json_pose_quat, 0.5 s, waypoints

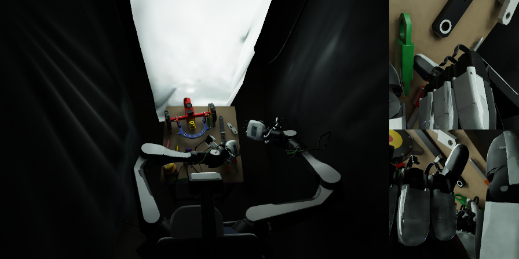R 481 -300 99, -1 0 -100, -45 -89 0, 24, tips 49 95 61, 51 46 65, 27 74 -2, 39 71 -18, 48 69 -36. L 391 -123 9, -5 5 -100, 57 -82 -7, 11, tips 33 -97 63, 36 -48 70, 25 -74 9, 40 -72 -4, 57 -69 -15. Camera -100 38 1163, 49 -1 -87, 1 -100 1
{"right": {"position": [0.481, -0.300, 0.099], "rotation": [0.001, -0.973, 0.233, 0.005], "gripper": 0.024, "thumb": [0.049, 0.095, 0.061], "index": [0.051, 0.046, 0.065], "middle": [0.027, 0.074, -0.002], "ring": [0.039, 0.071, -0.018], "little": [0.048, 0.069, -0.036]}, "left": {"position": [0.391, -0.123, 0.009], "rotation": [0.031, -0.953, -0.300, 0.015], "gripper": 0.011, "thumb": [0.033, -0.097, 0.063], "index": [0.036, -0.048, 0.070], "middle": [0.025, -0.074, 0.009], "ring": [0.040, -0.072, -0.004], "little": [0.057, -0.069, -0.015]}}

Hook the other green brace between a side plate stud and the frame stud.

{"right": {"gripper": 0.028}, "left": {"position": [0.396, -0.108, 0.043], "rotation": [0.025, -0.958, -0.286, 0.002], "gripper": 0.000}}
